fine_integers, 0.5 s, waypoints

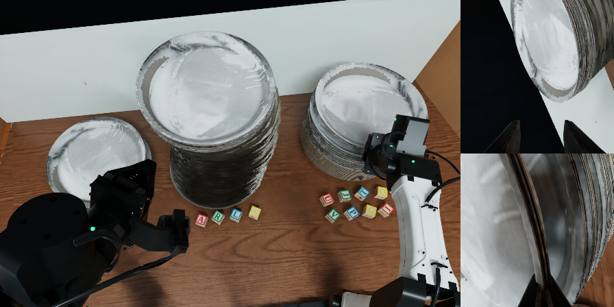R 381 -384 227, 60 -18 -78, -74 25 -63, 4. L 239 127 521, 84 -33 -42, -28 39 -88, 31. Camera 54 11 912, 46 -3 -89, -10 -99 -2
38075,-38401,22735,-15451,21331,-7325,445,23923,12700,52142,-9756,19419,-10363,3093

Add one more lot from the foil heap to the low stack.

37810,-38076,22007,-15376,21543,-7281,58,24012,12654,52185,-9772,19546,-10353,3160
